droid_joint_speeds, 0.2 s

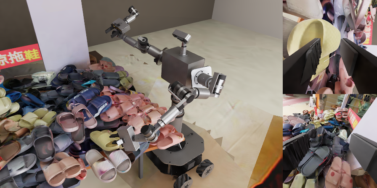R joints 158 0 -45 -113 97 135 30, 286 -523 592, 93 2 -37, 10 -97 22, 72. L joints -25 64 -105 57 -71 47 28, 679 220 220, 42 -78 -47, 9 -48 87, 34. Camera 1066 1092 1197, -46 -68 -56, -83 56 0

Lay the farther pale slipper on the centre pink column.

[0.00, 0.00, 0.00, 0.00, 0.00, 0.00, 0.00, 0.00, 0.10, 0.05, -0.05, -0.09, -0.02, -0.02, 0.01, 0.56]
